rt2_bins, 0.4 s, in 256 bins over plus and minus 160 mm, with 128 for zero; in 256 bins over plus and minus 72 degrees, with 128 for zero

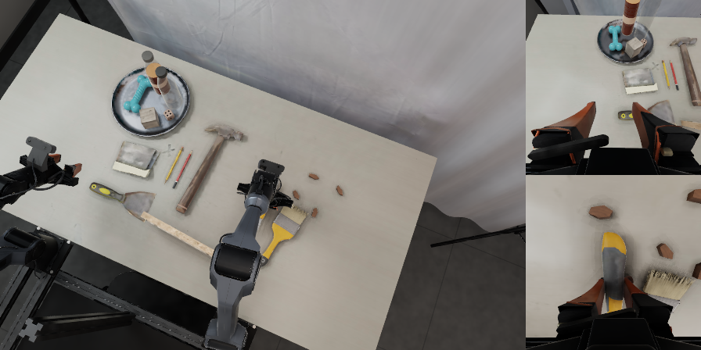R 391 -237 27, 4 0 -100, 7 -100 0, 29. L 240 295 163, 60 -1 -80, -1 -100 0, 60. Camera 117 -346 1242, 27 12 -96, 40 -92 0

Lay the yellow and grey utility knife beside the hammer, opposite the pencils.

0 129 128 139 128 128 128 255 128 128 128 128 128 128 101
